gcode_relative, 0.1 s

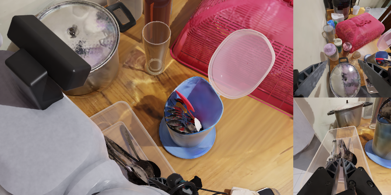R 139 -99 85, 4 81 -58, 97 -18 -19, 3. L 353 293 419, 54 -17 -82, -27 -96 2, 83. Camera -38 -258 971, 33 32 -89, 70 -72 0

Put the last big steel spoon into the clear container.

T1 G91 G1 X-1.7 Y0.9 Z-5.9 A-0.5 B-0.2 C0.0 S0.0
